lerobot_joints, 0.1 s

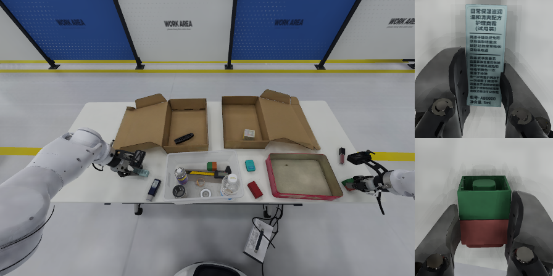R joints -60 -37 73 -56 -43 -30 59, 443 -563 26, 30 6 -95, 24 -97 2, 34. L joints 15 -63 29 -17 94 -48 57, 501 345 17, 0 -42 -91, -98 16 -7, 22. Camera 214 24 682, 58 2 -82, 1 -100 -1
{"right_j1.pos": -59.9, "right_j2.pos": -37.3, "right_j3.pos": 73.4, "right_j4.pos": -55.7, "right_j5.pos": -42.7, "right_j6.pos": -30.4, "right_j7.pos": 59.4, "right_grip.pos": 28, "left_j1.pos": 15.4, "left_j2.pos": -62.7, "left_j3.pos": 29.5, "left_j4.pos": -17.0, "left_j5.pos": 93.8, "left_j6.pos": -48.4, "left_j7.pos": 56.8, "left_grip.pos": 18}

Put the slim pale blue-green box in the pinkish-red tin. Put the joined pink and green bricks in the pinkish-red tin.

{"right_j1.pos": -60.2, "right_j2.pos": -37.2, "right_j3.pos": 73.6, "right_j4.pos": -56.1, "right_j5.pos": -42.6, "right_j6.pos": -30.2, "right_j7.pos": 59.5, "right_grip.pos": 24, "left_j1.pos": 15.4, "left_j2.pos": -62.5, "left_j3.pos": 29.3, "left_j4.pos": -17.0, "left_j5.pos": 93.9, "left_j6.pos": -48.4, "left_j7.pos": 56.8, "left_grip.pos": 11}
